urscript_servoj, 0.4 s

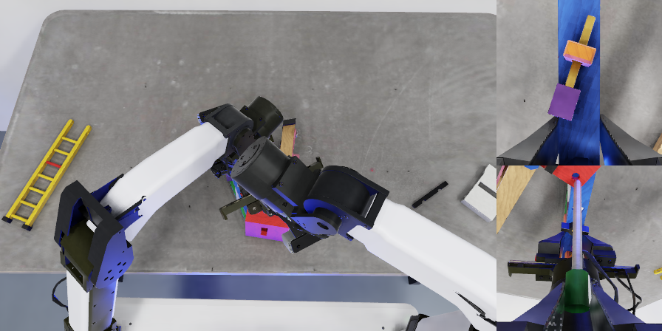R joints 60 91 97 -64 17 -153, 249 5 263, 48 27 -84, -47 88 1, 16. L joints -42 116 101 -64 -16 -62, 354 58 110, 28 11 -95, 38 -92 1, 26. Camera 13 15 839, 41 1 -91, 2 -100 0
servoj([1.0541, 1.5951, 1.6908, -1.1212, 0.2974, -2.6781]) # right
rq_move(210) # right
servoj([-0.7308, 2.0219, 1.7574, -1.1250, -0.2874, -1.0900]) # left
rq_move(180) # left

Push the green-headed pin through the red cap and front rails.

servoj([1.0527, 1.5650, 1.6242, -1.0728, 0.3022, -2.6826]) # right
rq_move(255) # right
servoj([-0.7327, 2.0278, 1.7709, -1.1374, -0.2869, -1.0904]) # left
rq_move(254) # left
